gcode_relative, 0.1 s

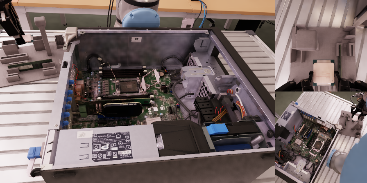R 155 -370 104, -4 12 -99, 97 26 0, 44. Camera 771 -91 474, -68 13 -72, 12 99 7

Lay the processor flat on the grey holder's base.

G91 G1 X-0.7 Y3.2 Z-6.2 A0.0 B0.0 C0.0 S30.3
